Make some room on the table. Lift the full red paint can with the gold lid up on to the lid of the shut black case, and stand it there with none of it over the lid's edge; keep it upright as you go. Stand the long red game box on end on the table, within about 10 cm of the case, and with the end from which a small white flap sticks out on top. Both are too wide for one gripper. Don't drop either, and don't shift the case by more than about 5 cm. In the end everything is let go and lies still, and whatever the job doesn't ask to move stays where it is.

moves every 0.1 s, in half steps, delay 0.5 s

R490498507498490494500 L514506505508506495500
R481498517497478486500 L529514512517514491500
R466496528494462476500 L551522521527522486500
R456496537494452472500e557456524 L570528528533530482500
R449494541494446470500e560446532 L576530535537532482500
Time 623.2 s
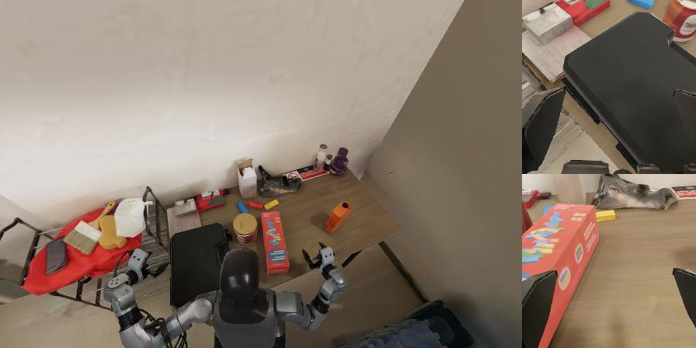C550 R568733342461528588592507538082e559741274 L412714321538555574590497456082e423704256

R441496542494444476500 L580532541539532484500e509558511
R437494544498444476500 L581532551537532490500e507554520
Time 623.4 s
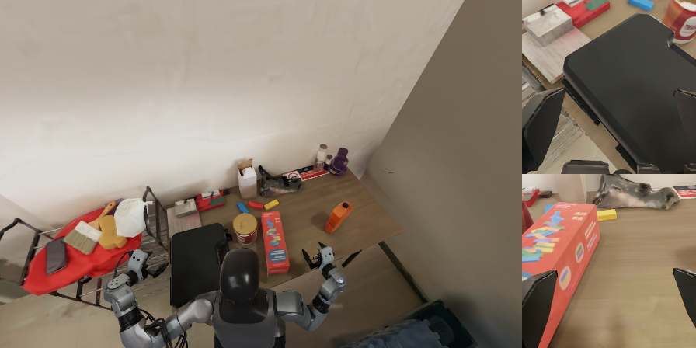C550 R567733343458530586590505542082e561740275 L413715322540551576589497455082e423707255

R435498542498444476500 L583528557537530492500
R431498544500444474500e520444571 L584524569536528500500
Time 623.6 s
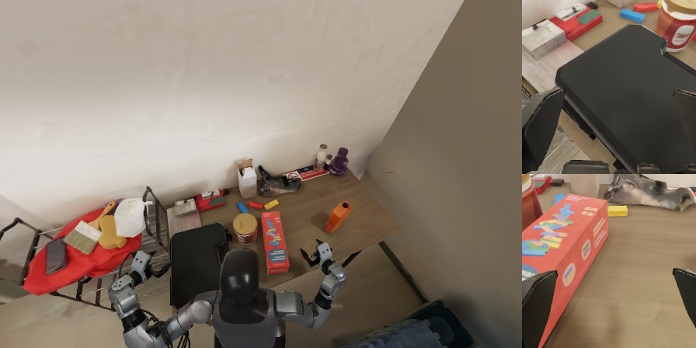C550 R564733346450537579584498554082e566737277 L418717324548541578586498448082e424712255

R431500548502446474500e511440577 L581530575531524510500
R419502549503444476500 L585532585525524524500
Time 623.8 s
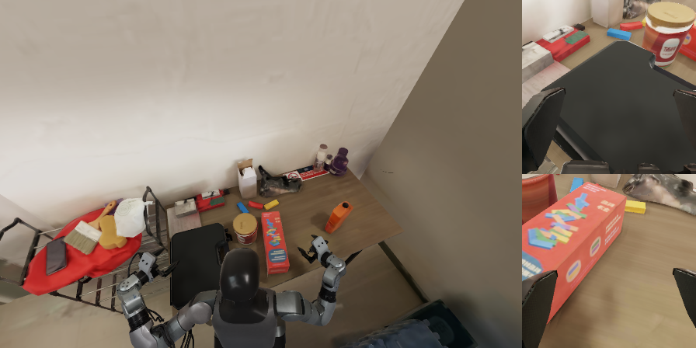C550 R557732351439545566570491571082e571731283 L425721329558527577580502440082e425719257

R411504553507444478500 L586534592520522531500
R413510551513448477500 L587538590509522545500
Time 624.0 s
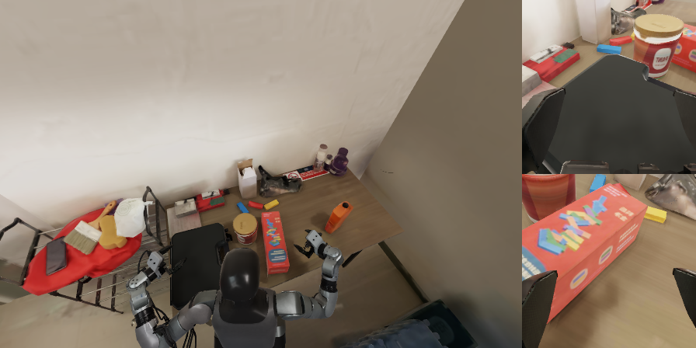C550 R551732354432550554556487582082e573727289 L432722335565516575574508434082e426725260

R415514553518452475500 L585538583503520554500
R425514549521460477500e454468567 L578538565494520560500
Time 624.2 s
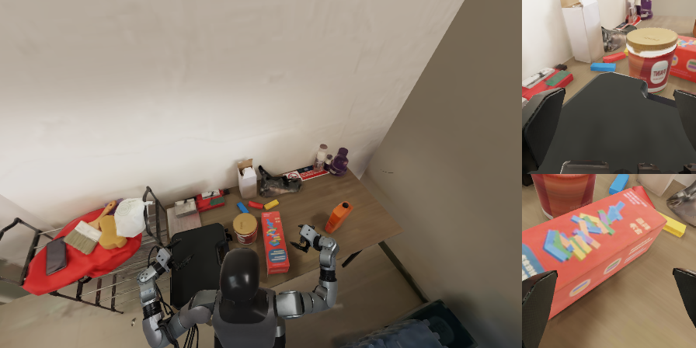C550 R547732358429555545543483588082e573724294 L437724340568511572571515431082e426728265

R433510548525466480500e456464557 L571538553488516561500
R439510540525472484500 L564538536480516561500
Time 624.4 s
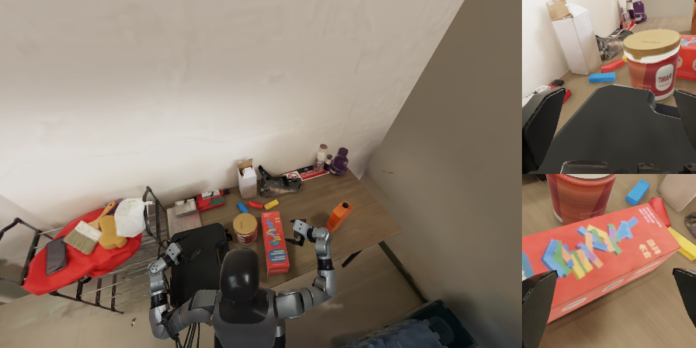C550 R538731362425557534526479594082e571720302 L444726348572512569565525428082e425730272

R435504540525472488500 L562536528480516561500
R454498535523480487500 L543532517481512547500
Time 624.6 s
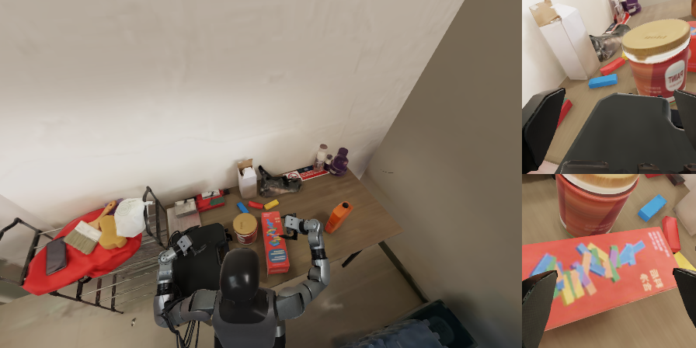C550 R528734368425562523506472596082e565718312 L454728358573524564553539424082e424728283

R470492530519488491500 L530530508484508535500
R485488517512494495500 L512522501489504521500
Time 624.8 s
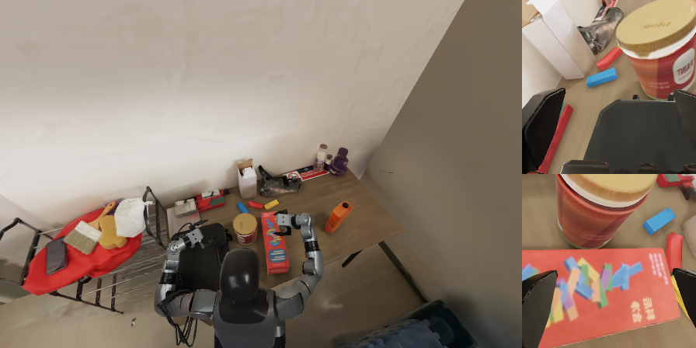C550 R524736371427565520497467595082e562716315 L458730362572535560544544422082e423725289

R489480511510496501500 L506506500497502510500
R493476510508498502500
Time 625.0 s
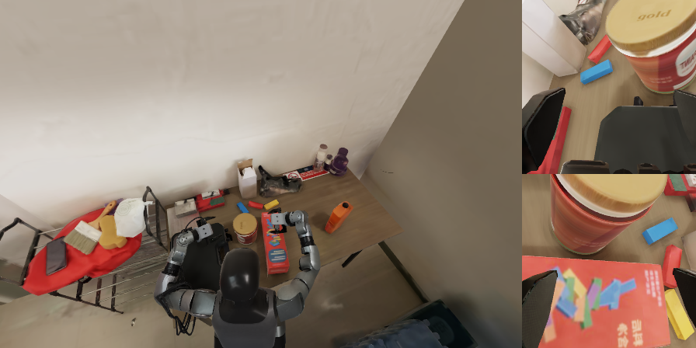C550 R517738374428567517485461591082e557714320 L466732366566553553529547417082e423720298

R493474510508500502500 L504490502
R491474509506500502500 L504488502
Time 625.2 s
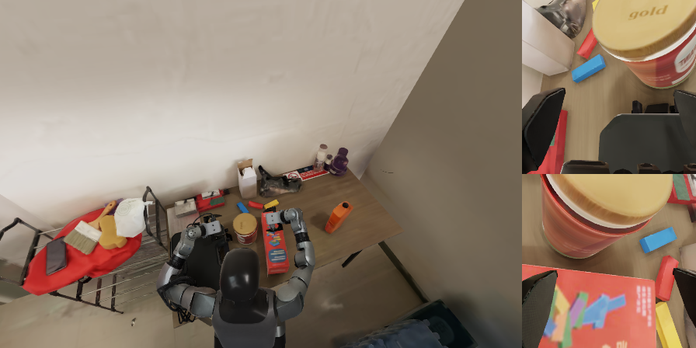C550 R515739375429569517482459589082e555714321 L468734366563560549524546414082e424719301

R491474509508498502500 L504488502
R496480508 L502490502
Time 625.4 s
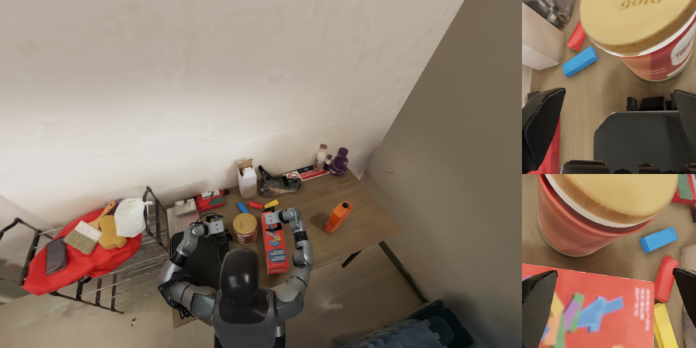C550 R515740376430570517480459589082e554714322 L468736366560564547522544413082e424718302

R498488504 L502492502
R498492502 L500496502
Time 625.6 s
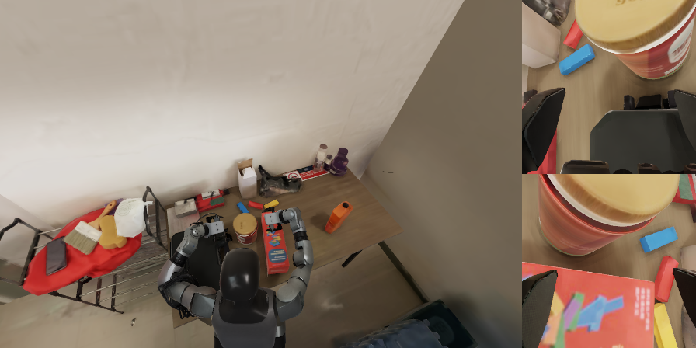C550 R515740376430570517480459589082e554713322 L468737366560564547522544413082e424718302

R498496500
hold
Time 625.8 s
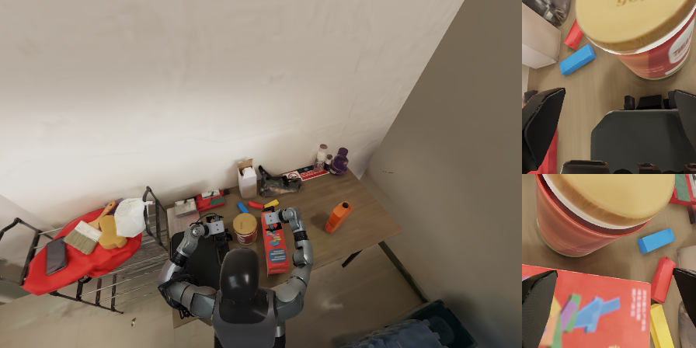C550 R514738376430569518480457588082e554713322 L468736366560564547521544413082e424718302

hold
hold
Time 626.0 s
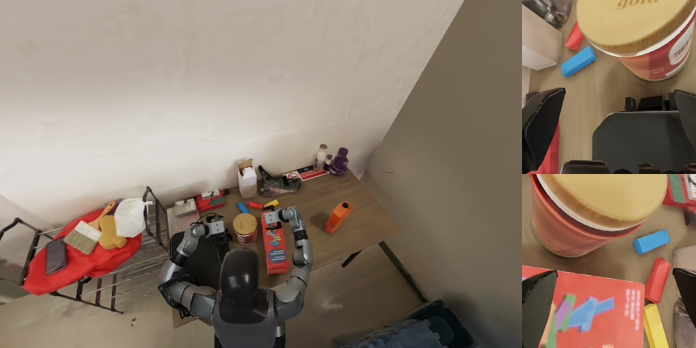C550 R514737377430568518480456587082e554712322 L468736366560564548521545413082e424718302

hold
R488516493498506498500 L516514505498506500500
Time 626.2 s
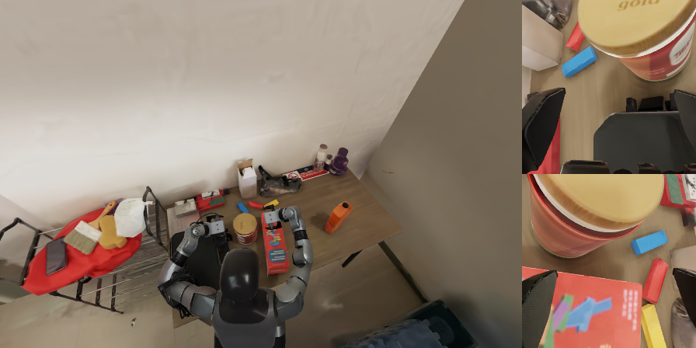C550 R514737377429568519480456587082e554712322 L468735366560564548521545413082e424718302

R479532487496512498500 L529530510498510498500
R471546480496516496500 L543550513494514498500
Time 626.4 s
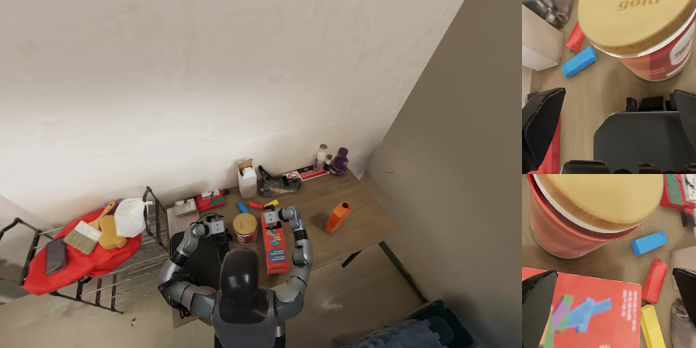C550 R514737377429568519480455587082e554712322 L468735366560564548521545413082e424718302

R471554478494518494500 L543556513494514498500
R469550484498512494500 L542552509496510500500
R469548490498506496500 L536550504496506502500
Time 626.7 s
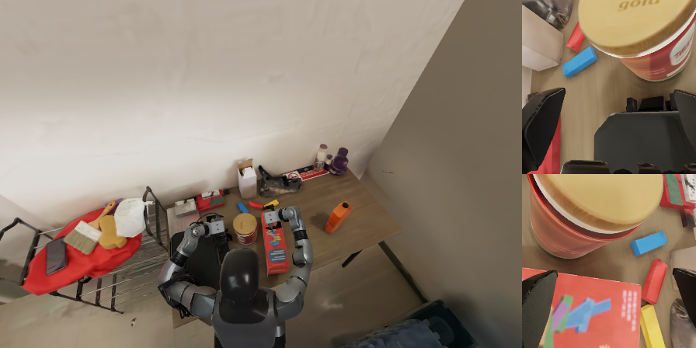C550 R513736377429568519480455587082e554713322 L469735367561563548520546413082e425718303

R470538492500500498500 L532534502500504500500
R473530490500498500500 L534522500502504498500
